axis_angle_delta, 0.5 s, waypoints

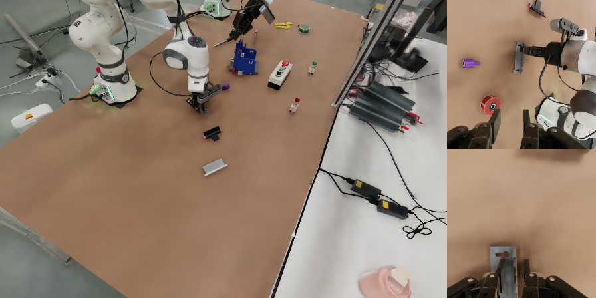R 397 -426 19, 1 2 -100, -35 -94 -2, 27. L 419 -159 272, -33 -60 -73, -17 -72 67, 31. Camera 859 -1163 863, -24 55 -80, 88 47 6

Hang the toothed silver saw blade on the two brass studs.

right position: 0.2 0.0 -0.3; rotation: -0.17 0.07 0.98 0.4; gripper: 2.7
left gripper: 3.1
